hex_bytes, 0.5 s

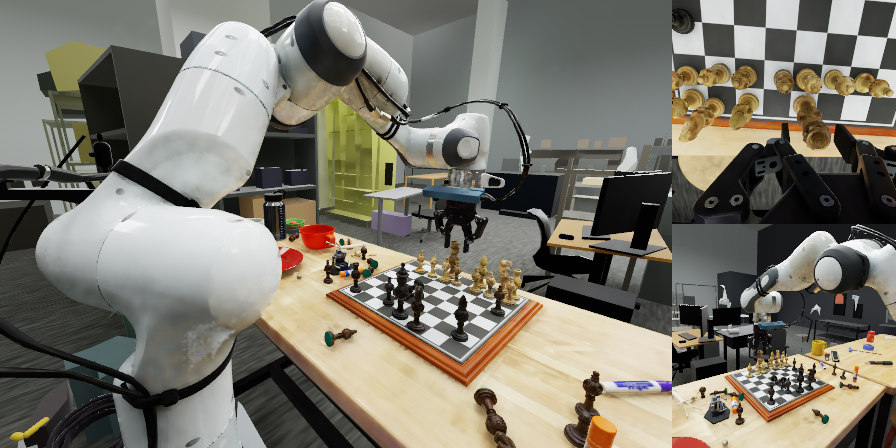R 334 256 730, 0 100 0, -66 0 75, 50. Camera 370, 0 25 97, 100 0 0

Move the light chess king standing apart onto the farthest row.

8DF4BE3717FA8D07FD001
